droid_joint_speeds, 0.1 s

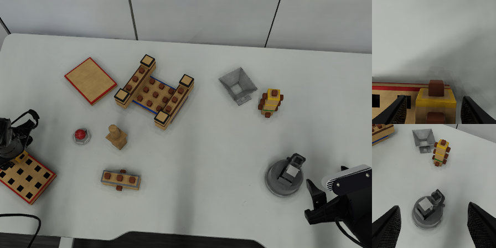R joints -4 44 -41 21 47 -39, 231 -261 275, 72 23 -65, 39 -91 11, 63. L joints 20 105 -53 18 33 -55, 303 453 38, 11 22 -97, 87 -49 -1, 51. Camera 28 -14 943, 40 4 -92, 9 -100 0

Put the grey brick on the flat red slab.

[0.00, 0.00, 0.00, 0.00, 0.00, 0.00, 0.38, -0.09, -0.35, -0.15, -0.20, 0.44, 0.21, 0.48]
